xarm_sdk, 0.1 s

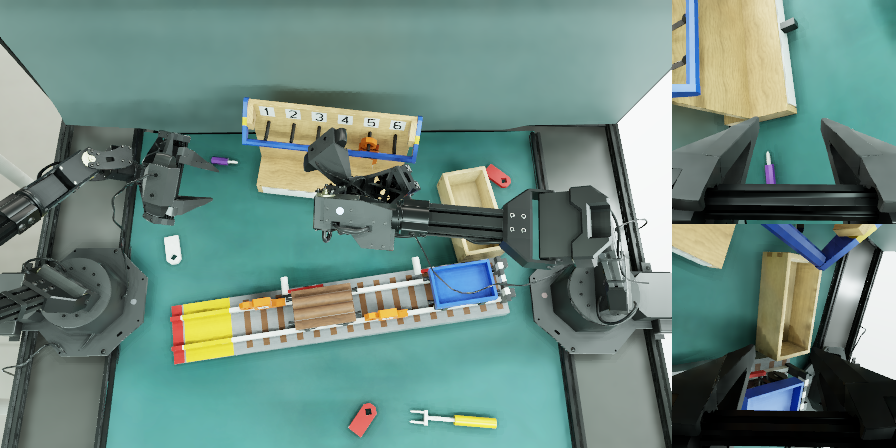R 140 -90 206, 39 -58 -71, 23 -68 69, 42. L 176 232 179, 14 -74 -66, -87 23 -44, 46. Camera -198 26 1035, 33 -2 -94, -1 -100 1
right.set_servo_cartesian([140.2, -90.5, 205.9, 135.8, -7.6, 26.3])
right.set_gripper_position(510)
left.set_servo_cartesian([176.1, 232.0, 178.6, -146.4, -37.7, -126.7])
left.set_gripper_position(559)

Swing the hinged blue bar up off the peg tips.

right.set_servo_cartesian([141.7, -87.3, 203.3, 131.6, -8.9, 32.2])
right.set_gripper_position(500)
left.set_servo_cartesian([158.4, 216.3, 194.2, -141.8, -38.3, -129.8])
left.set_gripper_position(576)
